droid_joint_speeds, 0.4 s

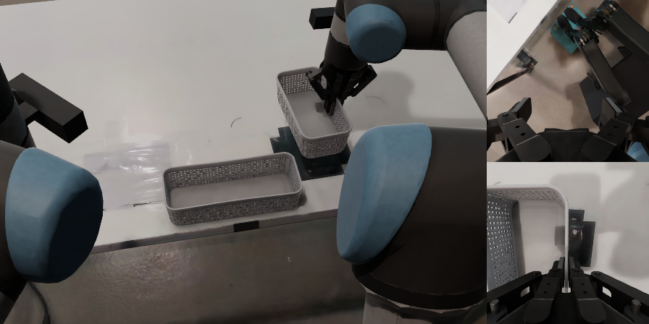R joints -187 -58 73 -102 -85 -18, 706 -180 118, -3 9 -100, 19 -98 -9, 4. L joints -205 -116 106 -81 -90 17, 331 245 307, 1 -1 -100, -66 -75 0, 85. Camera -46 35 849, 65 -4 -76, -7 -100 0

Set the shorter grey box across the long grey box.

[0.00, 0.00, -0.01, 0.00, 0.00, 0.00, 1.00, 0.00, 0.00, 0.00, 0.00, 0.00, 0.00, 0.00]
